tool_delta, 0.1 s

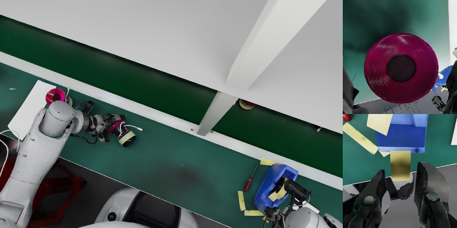R 339 813 -135, -1 100 0, 81 1 -59, 34. L -226 882 190, 57 82 7, 64 -50 59, 105. Camera 919, 0 96 27, 100 0 0

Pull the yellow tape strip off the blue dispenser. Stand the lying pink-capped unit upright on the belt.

R500500500500500500497 L500501500500500500495
